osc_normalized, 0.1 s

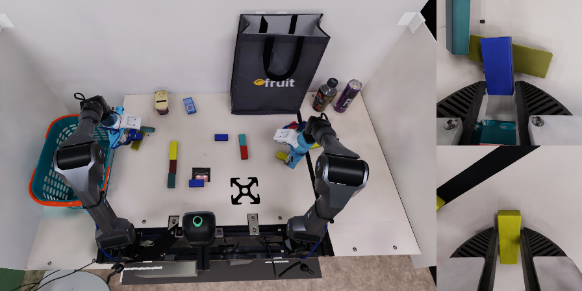R 294 -312 13, 4 11 -99, -88 47 2, 26. L 399 329 31, 13 -13 -98, -99 6 -14, 28. Camera -158 -3 931, 49 -3 -87, -3 -100 2

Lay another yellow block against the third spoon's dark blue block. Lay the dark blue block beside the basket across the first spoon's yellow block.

[0.005, 0.039, 0.074, -0.001, -0.004, -0.090, 1.00, 0.010, -0.044, 0.084, 0.003, 0.014, 0.000, 1.00]
